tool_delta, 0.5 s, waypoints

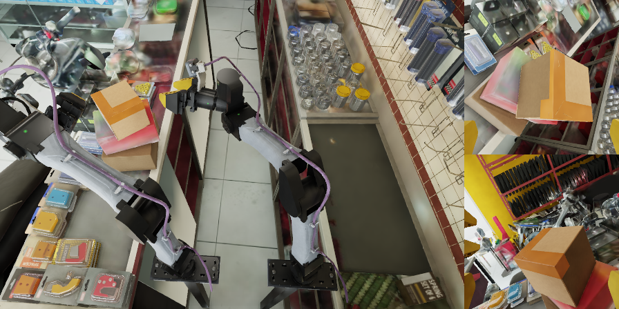R -163 563 586, -97 -3 26, 23 40 89, 93. L -409 555 471, -9 54 84, 57 -66 49, 92. Camera 926, 1 83 55, 100 -2 0

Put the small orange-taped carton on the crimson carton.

done
